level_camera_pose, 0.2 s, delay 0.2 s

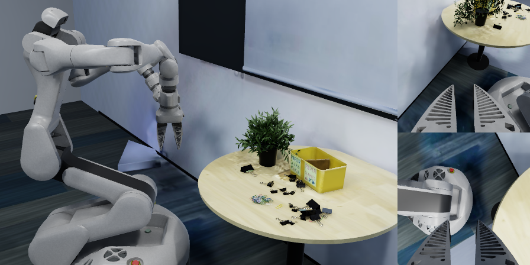R -116 697 1752, -1 100 10, 100 0 8, 60. L -95 707 2172, 59 76 -28, -43 0 -90, 39. Base. Camera 819, 0 34 94, 100 0 0
R471674688499600510600500508060 L476677793559576472457500410039 B500500500

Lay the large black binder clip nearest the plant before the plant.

R471674688499600510600500508061 L476677793558576472457500410040 B516488515
